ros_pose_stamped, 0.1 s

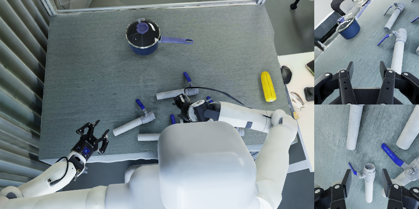R 365 -45 150, 39 31 -87, -81 -33 -48, 52. L 313 275 144, 79 -46 -42, -62 -59 -52, 54. Camera -6 54 1277, 33 -1 -94, -7 -100 -1
right_pose: {position: {x: 0.3654, y: -0.0449, z: 0.1501}, orientation: {x: -0.810, y: 0.527, z: -0.080, w: 0.245}}
right_gripper: {position: 0.0518}
left_pose: {position: {x: 0.3129, y: 0.2753, z: 0.1444}, orientation: {x: -0.710, y: 0.452, z: -0.540, w: 0.020}}
left_gripper: {position: 0.0541}

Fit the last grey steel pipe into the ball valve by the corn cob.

right_pose: {position: {x: 0.3663, y: -0.0545, z: 0.1503}, orientation: {x: -0.811, y: 0.528, z: -0.081, w: 0.240}}
right_gripper: {position: 0.0526}
left_pose: {position: {x: 0.3128, y: 0.2839, z: 0.1446}, orientation: {x: -0.717, y: 0.442, z: -0.538, w: 0.033}}
left_gripper: {position: 0.0538}
